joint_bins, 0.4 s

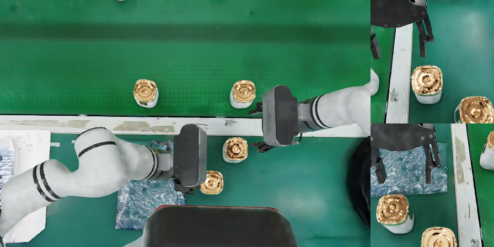R joints 22 101 -105 -90 -119 -85 115, 273 -127 113, -1 43 -90, 100 3 0, 63. L joints -23 -109 132 110 136 79 -155, 185 1 120, 0 -43 -90, -100 1 0, 63. Camera 134 19 1059, 15 0 -99, 2 -100 0

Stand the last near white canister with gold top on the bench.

182 118 147 243 151 139 57 255 117 167 89 71 63 109 205 254
